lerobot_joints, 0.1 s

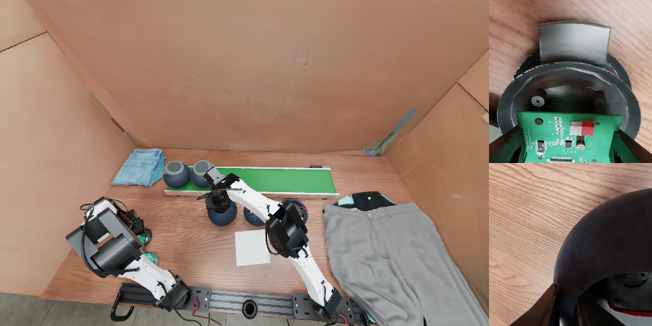R joints 48 135 118 -54 -16 35, 321 188 94, 1 42 -91, 28 -87 -41, 13. L joints 53 107 69 -55 -1 20, 194 495 42, -3 -4 -100, 52 -85 1, 56. Camera -46 13 850, 64 5 -76, 6 -100 -1
{"right_j1.pos": 48.5, "right_j2.pos": 134.6, "right_j3.pos": 118.4, "right_j4.pos": -54.5, "right_j5.pos": -16.5, "right_j6.pos": 35.4, "right_grip.pos": 14, "left_j1.pos": 52.6, "left_j2.pos": 106.9, "left_j3.pos": 68.7, "left_j4.pos": -54.8, "left_j5.pos": -0.5, "left_j6.pos": 20.5, "left_grip.pos": 60}

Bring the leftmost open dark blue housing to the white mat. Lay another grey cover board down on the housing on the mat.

{"right_j1.pos": 48.2, "right_j2.pos": 136.0, "right_j3.pos": 130.8, "right_j4.pos": -66.3, "right_j5.pos": -16.4, "right_j6.pos": 35.0, "right_grip.pos": 0, "left_j1.pos": 52.3, "left_j2.pos": 104.2, "left_j3.pos": 76.4, "left_j4.pos": -63.5, "left_j5.pos": -0.5, "left_j6.pos": 20.6, "left_grip.pos": 48}
